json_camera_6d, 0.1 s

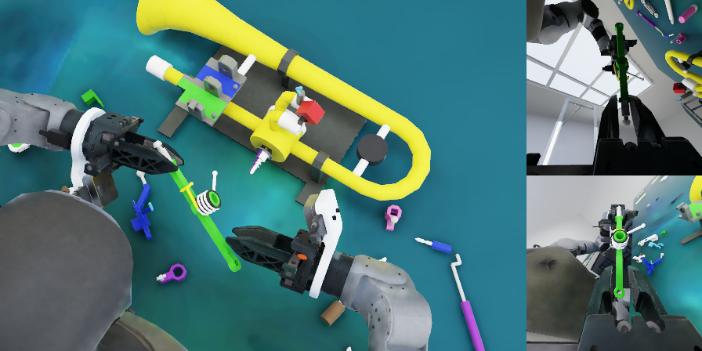R -29 72 780, -93 -33 16, 28 -35 89, 19. L -104 -11 774, 93 31 -17, 28 -34 90, 14. Camera 949, 0 -36 -93
{"right": {"position": [-0.029, 0.072, 0.780], "rotation": [0.239, -0.874, -0.423, 0.282, -0.355, 0.891], "gripper": 0.019}, "left": {"position": [-0.104, -0.011, 0.774], "rotation": [-0.218, 0.887, 0.408, 0.280, -0.343, 0.897], "gripper": 0.014}}

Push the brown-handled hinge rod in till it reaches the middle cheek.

{"right": {"position": [-0.023, 0.060, 0.786], "rotation": [0.153, -0.860, -0.487, 0.338, -0.418, 0.843], "gripper": 0.048}, "left": {"position": [-0.132, -0.019, 0.779], "rotation": [-0.189, 0.929, 0.318, 0.217, -0.276, 0.936], "gripper": 0.000}}
